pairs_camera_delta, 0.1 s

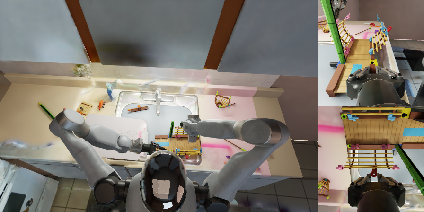R 172 114 1206, -2 4 100, -100 2 -2, 17. L 43 294 1210, 86 24 45, 3 85 -52, 19. Camera 1228, 1 -52 -85

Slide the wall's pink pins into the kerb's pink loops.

R: position x=-7 y=+0 z=+0 rotation rx=+0.0 ry=-0.3 rz=+0.2 grip=-17 | L: position x=+0 y=+0 z=+0 grip=-19
